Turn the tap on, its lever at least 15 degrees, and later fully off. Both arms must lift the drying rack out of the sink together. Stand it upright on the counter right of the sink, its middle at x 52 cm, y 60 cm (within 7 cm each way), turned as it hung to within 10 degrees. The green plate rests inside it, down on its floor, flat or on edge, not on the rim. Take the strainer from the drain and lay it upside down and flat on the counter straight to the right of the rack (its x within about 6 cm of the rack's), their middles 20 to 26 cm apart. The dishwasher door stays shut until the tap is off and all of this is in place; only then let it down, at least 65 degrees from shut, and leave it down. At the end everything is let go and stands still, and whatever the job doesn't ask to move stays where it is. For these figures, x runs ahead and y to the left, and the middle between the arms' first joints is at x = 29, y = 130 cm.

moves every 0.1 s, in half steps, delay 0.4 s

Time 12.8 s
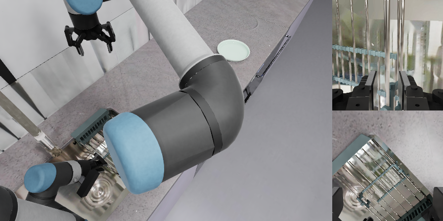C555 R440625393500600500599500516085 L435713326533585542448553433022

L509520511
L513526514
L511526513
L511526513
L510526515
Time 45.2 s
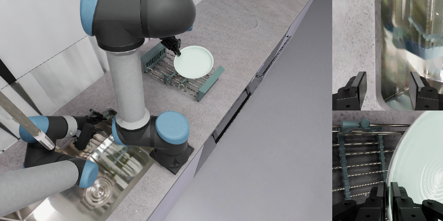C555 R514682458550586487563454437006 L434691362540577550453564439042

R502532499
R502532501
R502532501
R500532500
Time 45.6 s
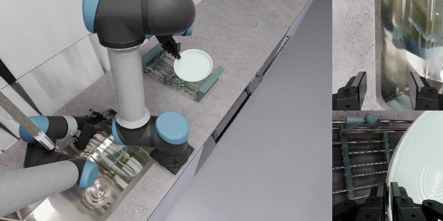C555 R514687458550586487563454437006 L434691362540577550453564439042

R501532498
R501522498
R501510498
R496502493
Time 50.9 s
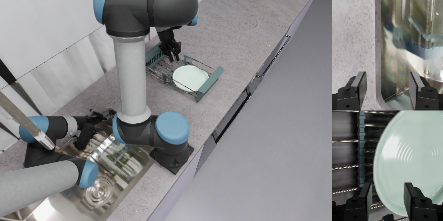C555 R510692459532588464572453449032 L434691362540577550454564439042

L431544302460456441500
L453518310464458442500
L475496344470466450500
L489490399482478468500
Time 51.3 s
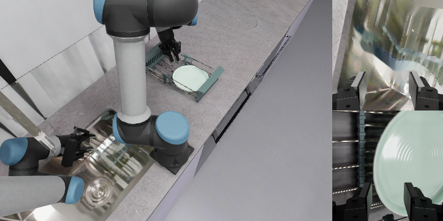C555 R510692459532588464572453449032 L422701342549574546479561424042

L496494455492492485500
L499500489
hold
hold
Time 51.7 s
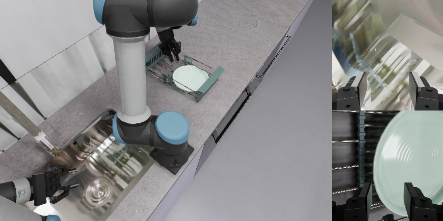C555 R510692459532588464572453449032 L413704310562565544517544412042

hold
L501510504496498499500
L497538518490496497500
L494580536480494497500
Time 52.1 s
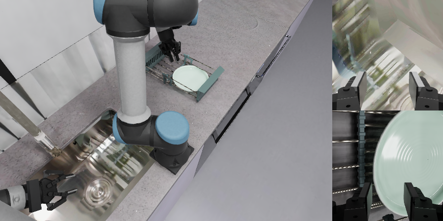C555 R510692459532588464572453449032 L413704307564563544521541411042

L489622547471492494500
L490656545465490492500
L491678533463488492500
L494684515462488494500
L496672501466488495500
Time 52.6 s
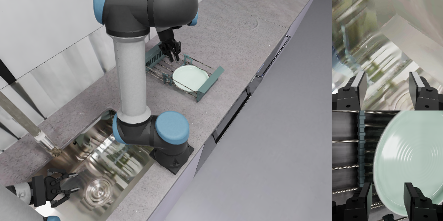C555 R510692459532588464572453449032 L412713311564566541524533409042

L496642491472492496500
L499594489482494497500
L500542494492498500500
L501512498
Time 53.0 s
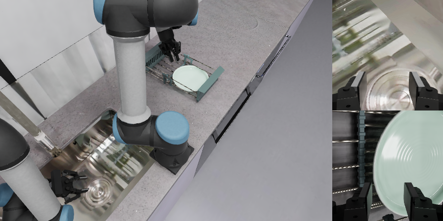C555 R510692459532588464572453449032 L411744317564571530532510406042

L500502500
hold
hold
L506510502
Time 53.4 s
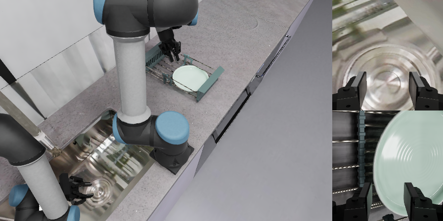C555 R510692459532588464572453449032 L410760315564573524535500406042

L510518503
L513526506
L513526506
L515526506
L515526506
L513524506
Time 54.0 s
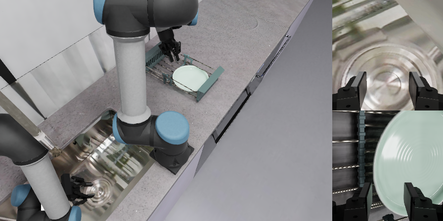C555 R510692459532588464572453449032 L411762316564573524535500406042

L511522505
L508520502
L506520502
L506518502
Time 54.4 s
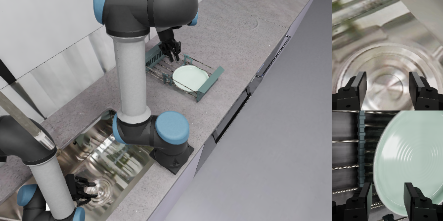C555 R510692459532588464572453449032 L414767317564573524535500406042

L506518502
L504512501
L502506501
L500502500500500500495
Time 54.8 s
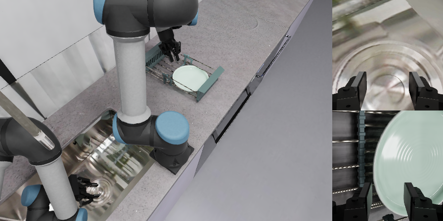C555 R510692459532588464572453449032 L415770317564573524535500406042

L500502500500500500495
L500502500500500500492
hold
L500500500500500500494
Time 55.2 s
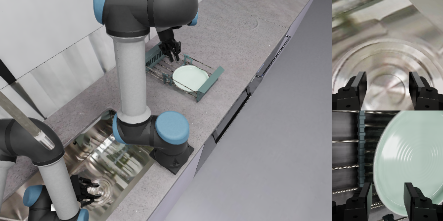C555 R510692459532588464572453449032 L416772317564573524535500406042

hold
L500500500500500500486
L500500500500500500487
L500490500500500500487
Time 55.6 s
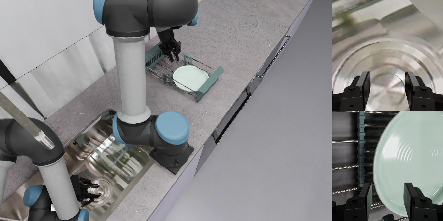C555 R510692459532588464572453449032 L416772317564573524535500406034

L500480500
L500472500
L500470500
L497472495
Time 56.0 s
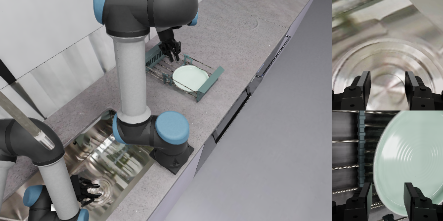C555 R510692459532588464572453449032 L416772317564573524535500406034

L494474490
L492476483
L491476481
L491478479
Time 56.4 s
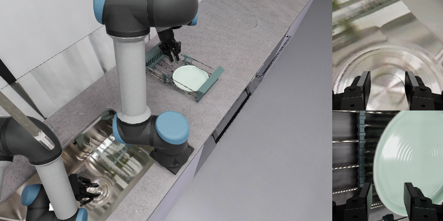C555 R510692459532588464572453449032 L416768317564573524535500406034

L491478479
L494484486
L497490495
L499496502
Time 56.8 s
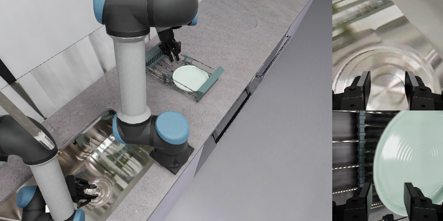C555 R510692459532588464572453449032 L415764314564573524535500406034

L499496502
L499496502
L499496502
hold
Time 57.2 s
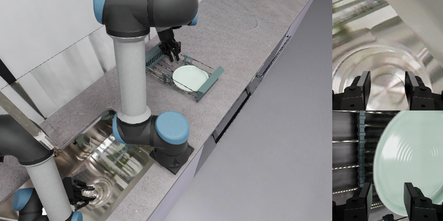C555 R510692459532588464572453449032 L414762312564573524535500406034

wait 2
L500484506502498499490
L498446529509490496490
L495388555519482491490
L492330573527474487490
L493282571533470480490
L495252555538468475490
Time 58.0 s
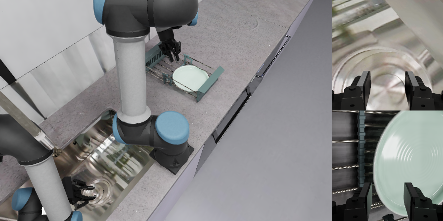C555 R510692459532588464572453449032 L414760313564572526536501407034

L498240529541470472490
L500244500540474470490
L503264474535480470490
L506302458532488474490
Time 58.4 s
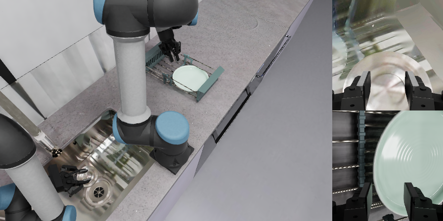C555 R510692459532588464572453449032 L412728325565560548551512415033

L506350456524492480490
L503408468516496486490
L502460484506498493490
L501492496
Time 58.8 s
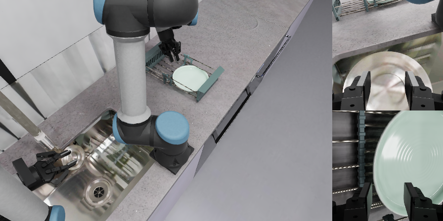C555 R510692459532588464572453449032 L413682325564533569567521428033

hold
hold
hold
R495496495502502501500
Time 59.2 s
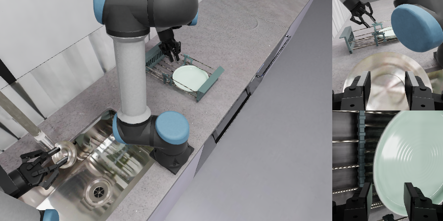C555 R510692459532588464572453449032 L413666319565521574570522432033

R479486478501508502500
R455472452502516507500
R432456425503526511500
R410444398503534513500
R392436372502542515500
R378432348500548516500
